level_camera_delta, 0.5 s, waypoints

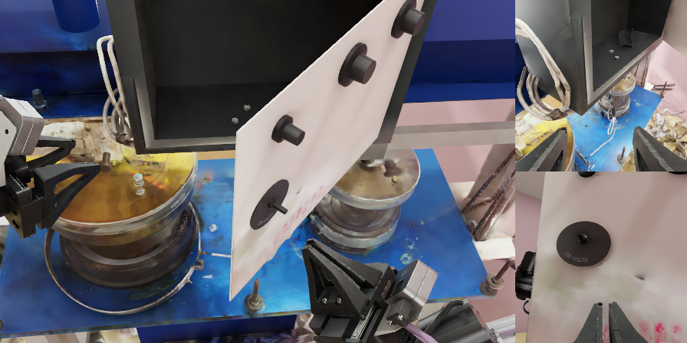R 79 459 296, -62 -69 38, 52 -1 85, 4. L -182 442 400, 71 21 68, 69 0 -72, 45. Camera 970, 3 75 66, 100 -5 0

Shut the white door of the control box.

R496505499500499499499 L502506500498502501501
